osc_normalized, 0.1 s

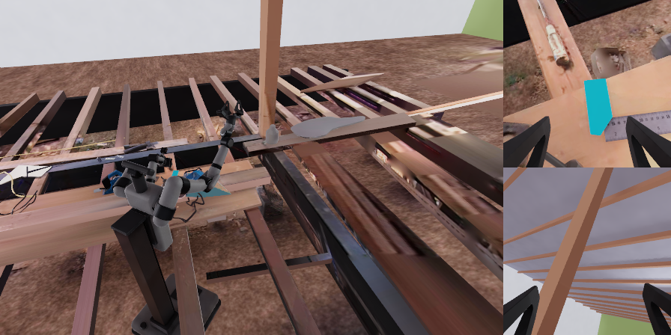R 686 -168 695, 57 15 81, -16 -94 28, 89. L 577 372 142, 67 25 -70, 36 -93 1, 64. Base. Camera -643 -937 1321, 73 35 -59, 44 -90 0

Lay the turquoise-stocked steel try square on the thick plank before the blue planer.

[0.000, 0.000, 0.000, 0.000, 0.000, 0.000, -0.98, 0.023, 0.001, -0.045, -0.012, 0.024, 0.013, -0.46, 0.000, 0.000, 0.000]
